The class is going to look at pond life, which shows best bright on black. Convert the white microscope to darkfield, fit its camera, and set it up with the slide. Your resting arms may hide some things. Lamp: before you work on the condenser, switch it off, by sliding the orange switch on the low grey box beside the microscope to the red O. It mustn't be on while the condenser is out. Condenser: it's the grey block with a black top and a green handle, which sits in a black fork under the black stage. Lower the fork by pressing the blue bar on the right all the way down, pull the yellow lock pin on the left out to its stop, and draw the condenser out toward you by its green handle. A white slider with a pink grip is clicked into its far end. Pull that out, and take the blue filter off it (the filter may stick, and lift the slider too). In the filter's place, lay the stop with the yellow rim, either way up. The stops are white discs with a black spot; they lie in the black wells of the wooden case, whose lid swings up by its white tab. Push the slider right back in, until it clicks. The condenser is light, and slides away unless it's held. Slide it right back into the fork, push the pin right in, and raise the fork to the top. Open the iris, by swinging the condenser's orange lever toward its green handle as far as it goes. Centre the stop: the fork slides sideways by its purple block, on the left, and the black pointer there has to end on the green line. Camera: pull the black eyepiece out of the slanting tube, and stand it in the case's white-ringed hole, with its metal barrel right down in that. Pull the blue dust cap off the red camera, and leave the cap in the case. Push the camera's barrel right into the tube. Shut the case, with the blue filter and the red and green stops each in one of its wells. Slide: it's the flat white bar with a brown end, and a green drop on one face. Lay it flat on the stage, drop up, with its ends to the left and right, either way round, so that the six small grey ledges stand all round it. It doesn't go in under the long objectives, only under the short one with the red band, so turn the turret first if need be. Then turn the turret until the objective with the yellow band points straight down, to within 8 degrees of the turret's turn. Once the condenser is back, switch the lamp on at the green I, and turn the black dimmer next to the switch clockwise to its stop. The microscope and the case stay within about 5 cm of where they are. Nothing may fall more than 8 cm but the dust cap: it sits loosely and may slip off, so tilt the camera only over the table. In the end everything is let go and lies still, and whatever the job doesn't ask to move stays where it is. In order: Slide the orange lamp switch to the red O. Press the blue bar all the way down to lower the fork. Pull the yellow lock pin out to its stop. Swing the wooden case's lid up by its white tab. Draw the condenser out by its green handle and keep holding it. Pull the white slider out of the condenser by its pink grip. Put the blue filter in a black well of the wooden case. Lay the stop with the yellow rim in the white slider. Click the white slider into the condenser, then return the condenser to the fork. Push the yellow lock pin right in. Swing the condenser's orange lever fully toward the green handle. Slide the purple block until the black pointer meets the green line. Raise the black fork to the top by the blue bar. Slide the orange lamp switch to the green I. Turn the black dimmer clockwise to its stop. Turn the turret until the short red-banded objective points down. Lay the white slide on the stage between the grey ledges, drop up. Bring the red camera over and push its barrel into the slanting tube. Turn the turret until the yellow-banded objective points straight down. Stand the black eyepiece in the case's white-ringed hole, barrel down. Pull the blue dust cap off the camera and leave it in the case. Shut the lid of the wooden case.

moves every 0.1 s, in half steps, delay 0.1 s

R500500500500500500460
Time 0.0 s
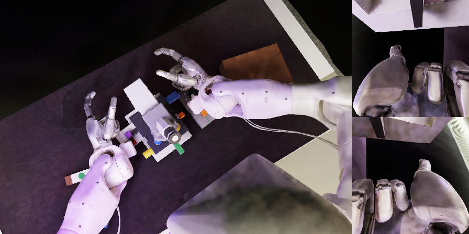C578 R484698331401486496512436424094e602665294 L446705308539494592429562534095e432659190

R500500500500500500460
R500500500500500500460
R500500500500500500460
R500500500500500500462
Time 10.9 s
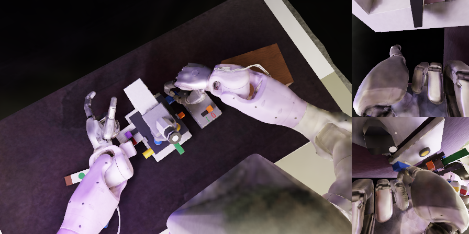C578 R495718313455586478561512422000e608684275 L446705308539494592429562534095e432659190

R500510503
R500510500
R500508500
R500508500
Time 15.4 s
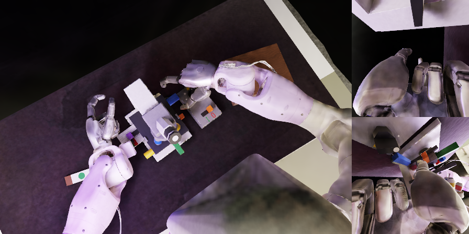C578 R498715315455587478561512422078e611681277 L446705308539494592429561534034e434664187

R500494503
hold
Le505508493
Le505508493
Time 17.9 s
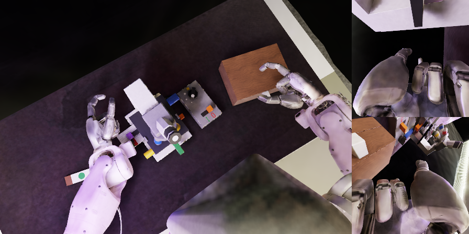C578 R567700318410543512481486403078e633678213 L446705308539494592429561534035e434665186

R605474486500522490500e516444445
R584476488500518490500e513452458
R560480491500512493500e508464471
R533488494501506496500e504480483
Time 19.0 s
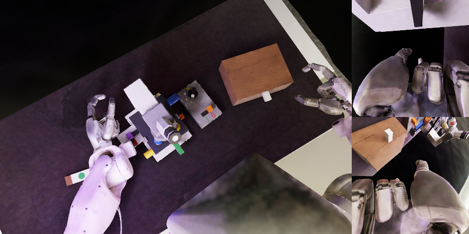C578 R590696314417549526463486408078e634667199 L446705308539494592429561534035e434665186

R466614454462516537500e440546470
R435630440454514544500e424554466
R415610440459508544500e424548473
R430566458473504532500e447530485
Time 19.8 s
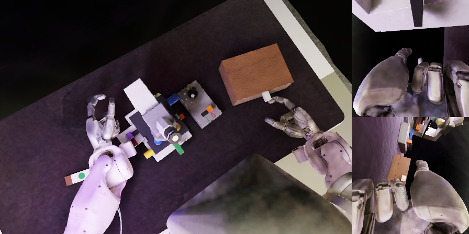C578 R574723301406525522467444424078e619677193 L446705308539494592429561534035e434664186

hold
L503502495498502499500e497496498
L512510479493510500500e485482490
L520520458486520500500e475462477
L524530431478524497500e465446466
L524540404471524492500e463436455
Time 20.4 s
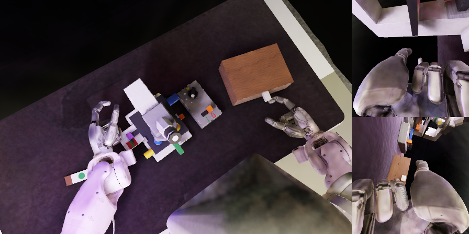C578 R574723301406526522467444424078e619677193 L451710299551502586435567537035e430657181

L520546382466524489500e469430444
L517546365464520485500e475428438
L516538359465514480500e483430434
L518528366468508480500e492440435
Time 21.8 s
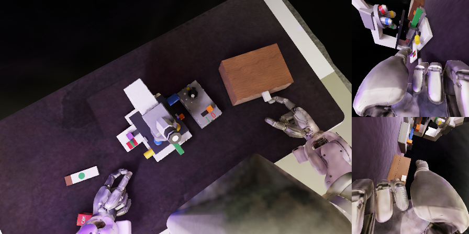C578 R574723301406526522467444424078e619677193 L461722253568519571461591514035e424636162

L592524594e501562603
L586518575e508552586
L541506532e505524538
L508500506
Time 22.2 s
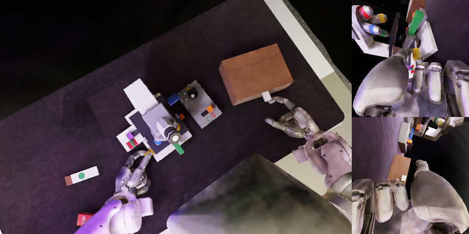C578 R574723301406526522467444424078e619677193 L476726268569519570461591514035e424645176

hold
hold
hold
L500500500502500501473
L500500500502500501473
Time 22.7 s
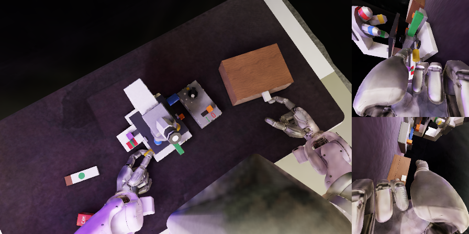C578 R574723301406526522467444424078e619677193 L476725268568519571461591514028e424645177

L500500500500500500490
L500500500500500500490
L500500500500500500490
R488500504
R477502505
R473500508
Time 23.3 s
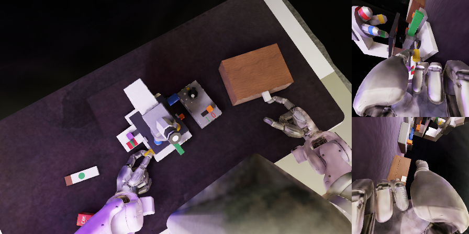C578 R573723301406526522467444424078e619677193 L476725268568518571461591514021e424645177

R479500505e518496513
R490488503502500501500e527488510
R498476503504498501500
R498472506506500502500
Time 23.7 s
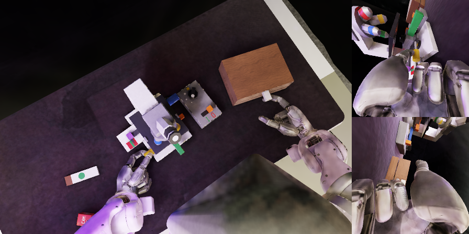C578 R569722302406525522467444424078e621677195 L476725268568518571461591514021e424645177

R498472506505500503500
R499470504505500503500
R499478502e518488503
R497478505504500501500e520490507
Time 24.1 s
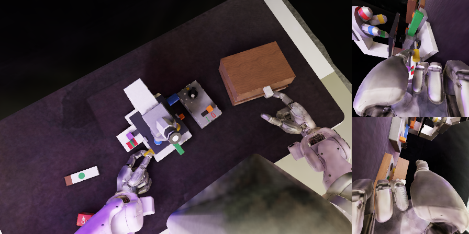C578 R569715303405523523468447422078e622676195 L476725268568518571461591514021e424645177

R496476509506500502500
R496474512506500502500
R496472512506500502500
R496472512506500502500
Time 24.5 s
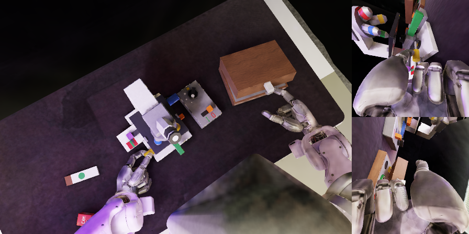C578 R568710305405521524469450420078e624675195 L476725268568518571461591514020e424645177

R497478508506500502500
R496480509505500503500
R494478515505500503500
R495476518506500502500
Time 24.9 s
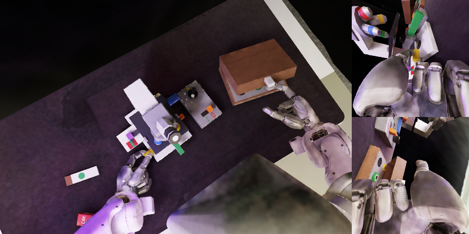C578 R567706308405519525469452418078e624676197 L476725268568518571461591514020e424645177

R495476518506500502500
R493476517508500503500
R495480514506500502500
R494482515506500502500
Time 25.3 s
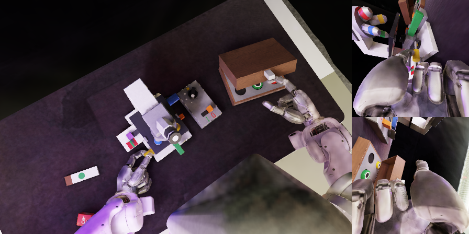C578 R566702311405517525470455416078e624678199 L476725268568518571461591514020e424645177

R493482520506500502500
R493480520506500502500
R493482520506500502500
R494482523505500503500
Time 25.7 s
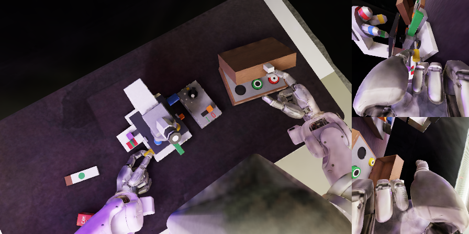C578 R565698314404515526470458414078e623680201 L476725268568518571461591514020e424645177

R495484518505500503500
R495486518506500502500
R492488521506500502500
R491486523506500502500
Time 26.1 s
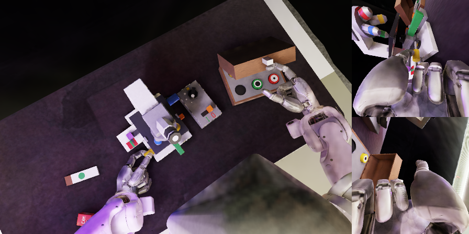C578 R564695319404512526471461413078e623682205 L476725268568518571461591514020e424645177

R492486526506500502500
R492488526506500502500
R493490520
R493492520504500501500
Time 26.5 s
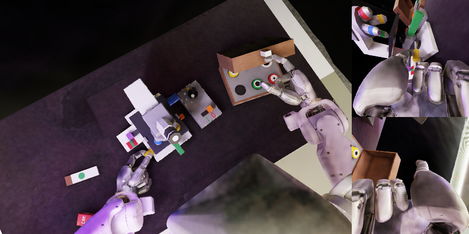C578 R562692324404510527472464411078e622685210 L476725268568518571461591514020e424645177

R493492524506500502500
R492492526508500503500
R492492526506500502500
R490492525506500502500
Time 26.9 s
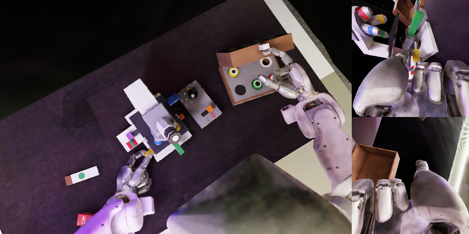C578 R560691329404507527472468410078e621688215 L476725268568518571461591514020e424645177

R492494521
R493496520503500502500
R493498520505500503500
R495498518
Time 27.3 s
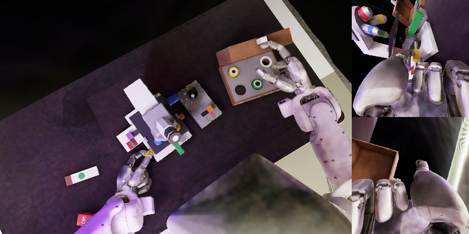C578 R559690333404505527472470409078e620690219 L476725268568518571461591514020e424645177

R496498517504500501500
R494498515
R495498514504500501500
R496498512
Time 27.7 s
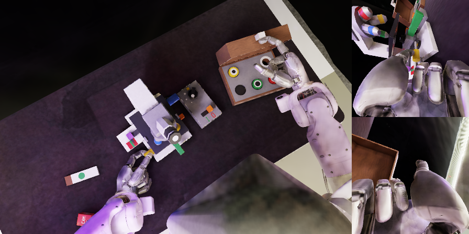C578 R558690337404504527473472408078e619691223 L476725268568518571461591514020e424645177

R496498512
R496498509
R497500508502500501500 L497500498
R499500509 L495500497
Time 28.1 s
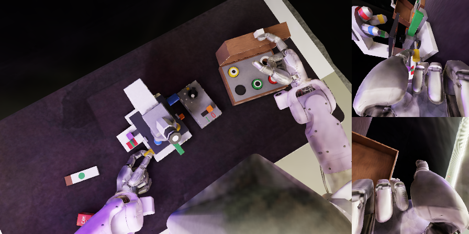C578 R557690339404503527473473408078e618692225 L476725268568518571461591514020e424645176

R497500508503500500500 L493500495
R497500508 L493500495
R497500508503500502500 L493500495
R497500508 L493500495
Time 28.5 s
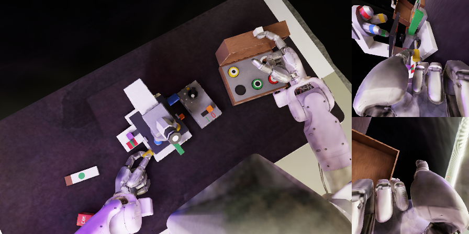C578 R556690340404503527473474407078e618693227 L475725267568518571461591514020e424645176

R497500508 L493500495
R498500506 L495500497
R499500504 L495500497
R498500506 L493500495
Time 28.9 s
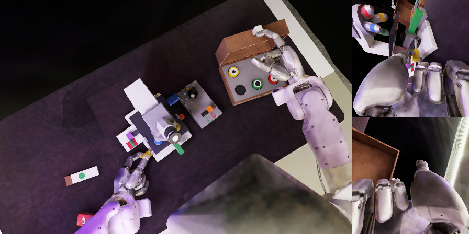C578 R556690341404502527473475407078e617693228 L473725266568518571461591514020e424644175

R498500506503500500500 L492500494
R498500506 L493500495
R499500504 L497500498
hold
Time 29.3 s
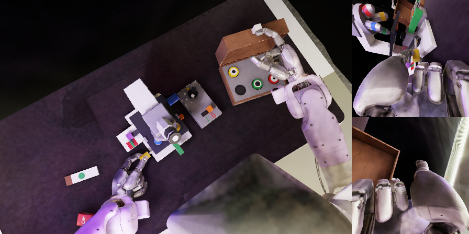C578 R556690343404502527473476407078e617693229 L472725265568518571461591514020e424643174

hold
hold
hold
hold
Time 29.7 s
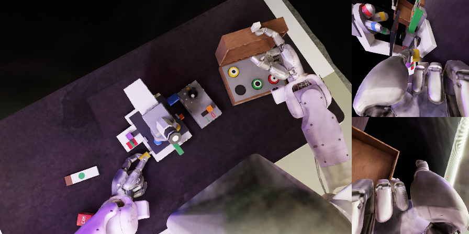C578 R556690343404502527473476407078e617693230 L472725265568518571461591514020e424643174

hold
hold
hold
hold
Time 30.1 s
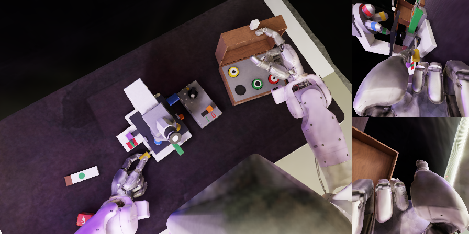C578 R556690343404502527473476407078e617693230 L472725265568518571461591514020e424643174

hold
hold
hold
hold
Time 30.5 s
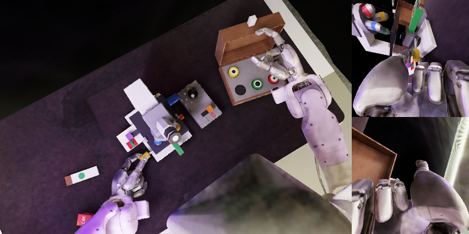C578 R556690343404501527473476407078e617693230 L472725265568518571461591514020e424643174

hold
hold
hold
L500500500500500500517
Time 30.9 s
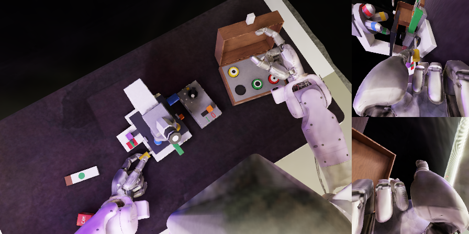C578 R556690343404501527473476407078e617693230 L472725265568518571461591514020e424643174

L500500500500500500517
L500500500500500500512
hold
hold
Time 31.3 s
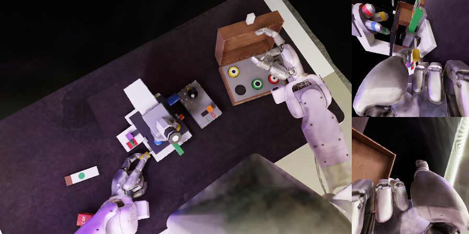C578 R556690343404501527473476407078e617693230 L472725265568518571461591514033e424643173

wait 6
L480498483e498488482
L440488446e497462442
L418478415e501444412
L433480428e506454426
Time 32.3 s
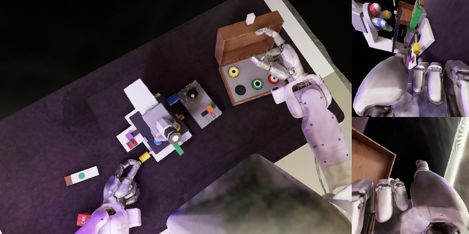C578 R556690343404501527473476407078e617693230 L464724257569518570461591514033e424639167

L470492469e504480466
L495498494
hold
hold
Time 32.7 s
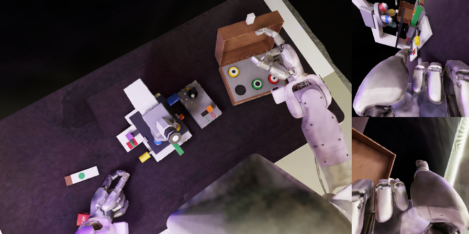C578 R556690343404501527473476407078e617693230 L458722251568519571461591514033e424634160

hold
L521502508496504492500e498504513
L573506525486512478500e492512546
L634506536475522463500e489520585
L674498527466532454500e493518610
L680488509464536457500e501512616
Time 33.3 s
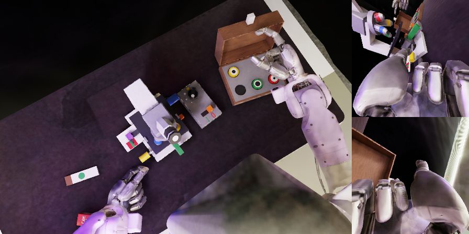C578 R556690343404501527473476407078e617693230 L479723255579513560481598504033e423637171

L652484492467534467500e506504602
L595488486477524481500e507500566
L536494494492510494500e503500527
L506500499
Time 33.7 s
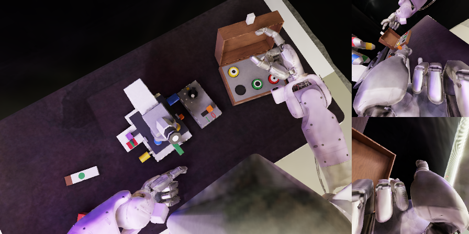C578 R556690343404501527473476407078e617693230 L505720254591506540501599485033e424638189

hold
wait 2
L498500513
L496500524
L496498524
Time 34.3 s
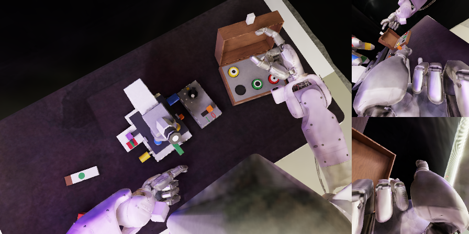C578 R556690343404501527473476407078e617693230 L504721256591506541500599486033e424638190

L497498515
L497500515
L496500519
L497500518
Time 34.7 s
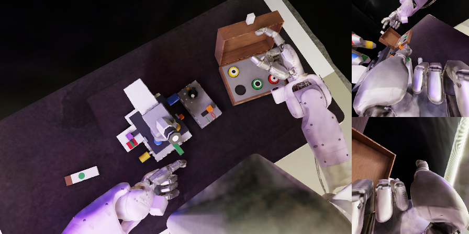C578 R556690343404501527473476407078e617693230 L504721260591506541500599486034e424638192

L497500515
L497500515
L498498513
L498498510
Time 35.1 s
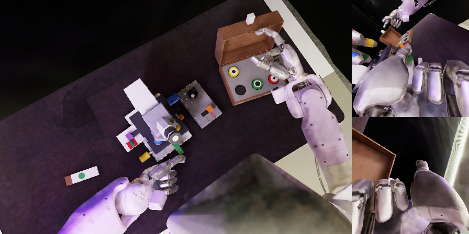C578 R556690343404501527473476407078e617693230 L503721263591506540500599486034e425638194

L498500510
L498500510
L499500509
L499500509
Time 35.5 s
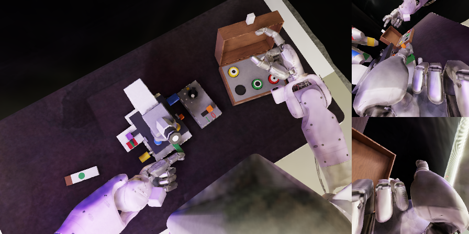C578 R556690343404501527473476407078e617693230 L502721265591506540500599486034e425639195

L499498509
L499498509
L499500509
L499500504
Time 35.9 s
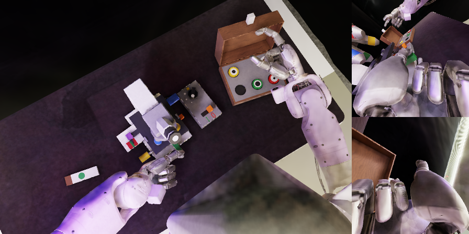C578 R556690343404501527473476407078e617693230 L502720267591506540500599486034e426639196

L499500504
L498500506
L499500509
L499498509
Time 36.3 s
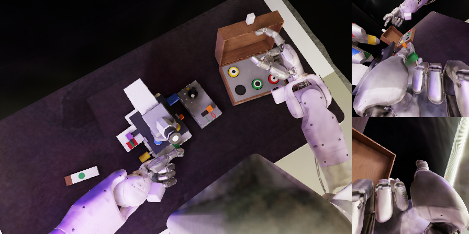C578 R556690343404501527473476407078e617693230 L502721268591506540500599486034e426639197

L500498507
L498500506
hold
hold
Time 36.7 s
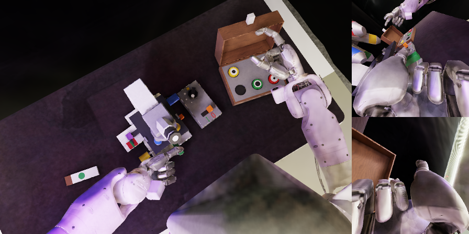C578 R556690343404501527473476407078e617693230 L502720269591506540500599486034e426639198

hold
hold
L499500502500500500473
L497500505500500500473
L498500503500500500489
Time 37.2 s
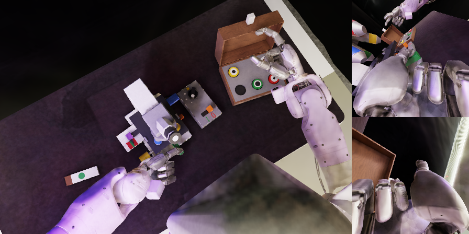C578 R556690343404501527473476407078e617693230 L501721270591506540500599485021e426639198

L499500502500500500489
L499500502500498500489
hold
L502498497
L506498492
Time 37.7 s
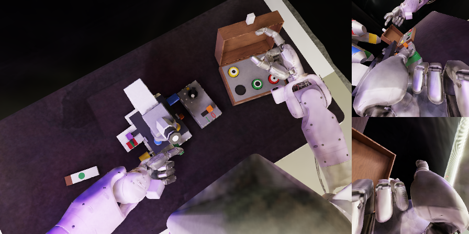C578 R556690343404501527473476407078e617693230 L501720270591506541501599485021e426639198

L512498484
L515500479
L518500478
L518498478
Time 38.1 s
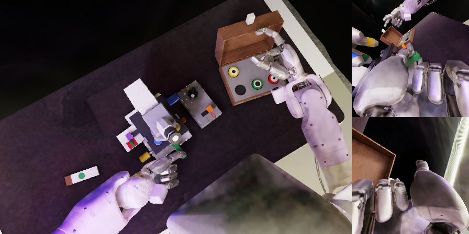C578 R556690343404501527473476407078e617693230 L504720266591506541501599485021e426639196

L512498484
L510500485
L513500485
L513498485
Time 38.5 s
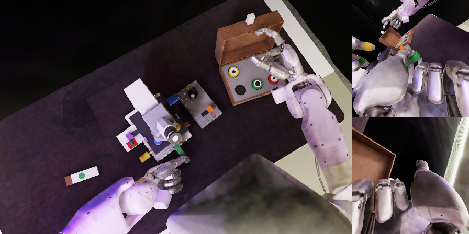C578 R556690343404501527473476407078e617693230 L507720263591506541500599485021e425639195

L510498485
L509500487
L508500489
L507500490
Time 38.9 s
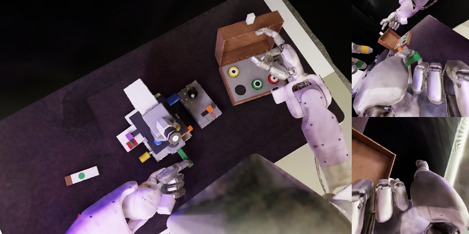C578 R556690343404501527473476407078e617693230 L509720260591506541501599485020e425640194

L506500492
L506498492
L506498492
L507500493
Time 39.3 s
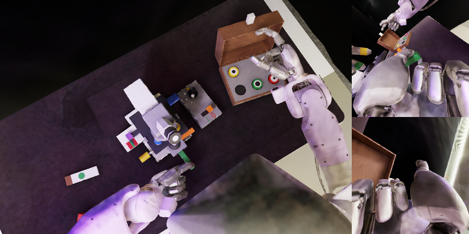C578 R556690343404501527473476407078e617693230 L510720258591506541501599485020e425640194

L506500495
L505498493
L505498493
L505500493
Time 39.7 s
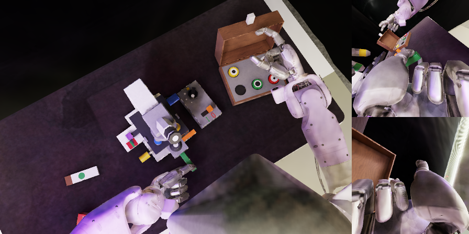C578 R556690343404501527473476407078e617693230 L511720257591506541501599485020e425640193

L505500493
L505498493
L505498493
L506500492
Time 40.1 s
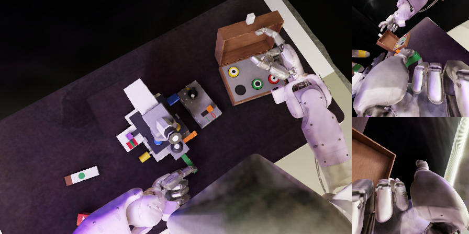C578 R556690343404501527473476407078e617693230 L512720256591506541501599485020e425640193

L507500493
L504500498
hold
hold
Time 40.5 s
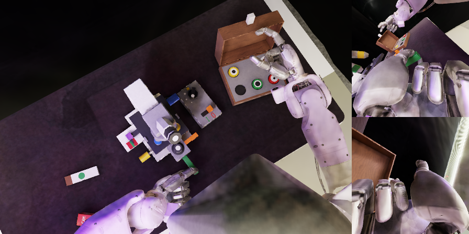C578 R556690343404501527473476407078e617693230 L513720255591506541500599485020e425640193

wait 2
L496496492500516500490
L489492485500532500490
L486492485500536500490
L487492484500536500490
L487492484500536500490
